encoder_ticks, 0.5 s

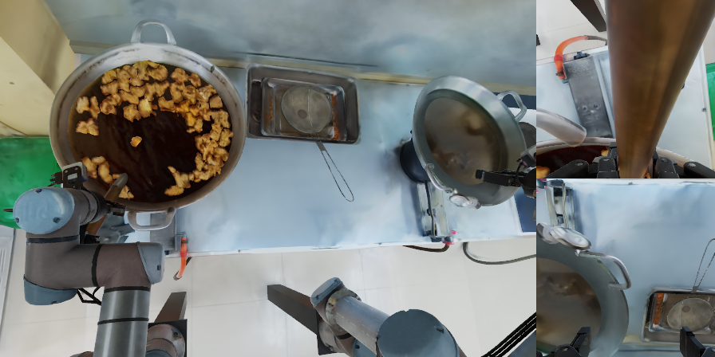R joints 34 -95 84 -93 -70 -53, 471 -597 554, 42 0 -91, 0 100 0, 87. L joints 89 -103 119 -115 -92 12, 428 426 337, 17 -4 -98, 21 98 0, 30. Camera 303 194 1183, 22 -23 -95, -5 -97 23
2433,966,3008,985,1254,1447,87,3065,880,3396,736,1007,2183,30

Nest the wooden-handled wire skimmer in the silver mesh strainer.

2433,966,3008,985,1254,1447,87,3077,815,3295,825,987,2192,0
